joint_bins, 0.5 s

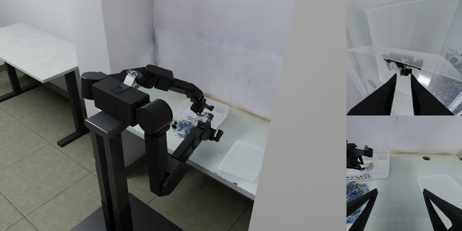R joints 1 5 -2 -113 -5 0 43, 443 -231 120, 93 0 -36, 0 -100 1, 99. L joints 77 4 -113 35 62 -26 -49, 616 -10 47, 34 5 -94, -93 -14 -35, 31. Camera -818 -1002 1214, 63 53 -56, 65 -76 0

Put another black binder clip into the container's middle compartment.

128 128 128 128 128 128 128 253 155 102 136 201 141 140 94 80
